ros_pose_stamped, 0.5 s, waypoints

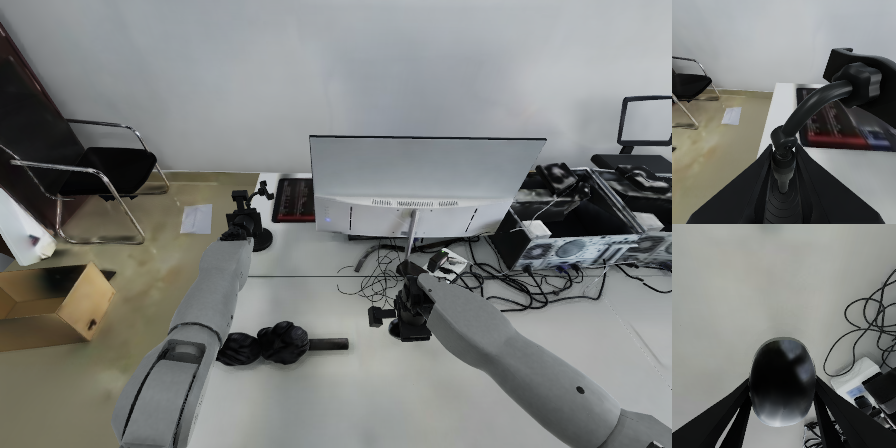R 527 -126 79, 12 -4 -99, 99 5 11, 58. L 901 347 142, 95 7 -30, 7 -100 0, 23. Base. Camera 159 60 811, 72 0 -70, 1 -100 1
right_pose: {position: {x: 0.5268, y: -0.1257, z: 0.0794}, orientation: {x: 0.690, y: 0.721, z: 0.024, w: 0.058}}
right_gripper: {position: 0.0576}
left_pose: {position: {x: 0.9015, y: 0.3473, z: 0.1416}, orientation: {x: -0.806, y: -0.029, z: -0.591, w: 0.021}}
left_gripper: {position: 0.0235}
base: {forward: 0.0000, left: 0.0000, turn_left: 0.000}

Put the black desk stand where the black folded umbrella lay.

right_pose: {position: {x: 0.4651, y: -0.1636, z: 0.0748}, orientation: {x: 0.729, y: 0.681, z: 0.026, w: 0.061}}
right_gripper: {position: 0.0167}
left_pose: {position: {x: 0.9015, y: 0.3461, z: 0.1418}, orientation: {x: -0.805, y: -0.029, z: -0.593, w: 0.022}}
left_gripper: {position: 0.0000}
base: {forward: 0.0000, left: 0.0000, turn_left: 0.001}
